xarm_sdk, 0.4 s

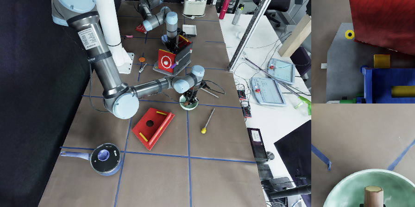R 599 -415 43, -1 -1 -100, 66 -75 0, 26. L 466 16 131, 9 5 -99, 80 -60 4, 9. Camera 404 -1125 1024, -3 57 -82, 100 7 1
right.set_servo_cartesian([598.9, -414.6, 42.6, -179.9, 0.9, 41.4])
right.set_gripper_position(254)
left.set_servo_cartesian([465.7, 15.8, 131.1, 177.6, -5.3, 53.4])
left.set_gripper_position(86)

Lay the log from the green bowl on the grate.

right.set_servo_cartesian([599.8, -415.9, 71.4, -179.9, 0.8, 41.4])
right.set_gripper_position(0)
left.set_servo_cartesian([465.5, 15.7, 131.4, 177.6, -5.3, 53.4])
left.set_gripper_position(0)
